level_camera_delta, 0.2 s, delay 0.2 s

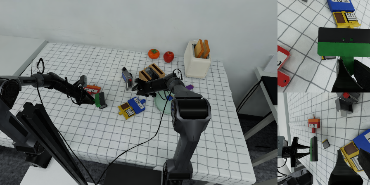R -9 641 522, -70 65 29, 66 75 -8, 32. L -248 690 489, 69 72 -2, 25 -27 -93, 20. Camera 766, 0 78 62, 100 -1 0

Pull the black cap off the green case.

R499498479485507517501 L564497489496516486480
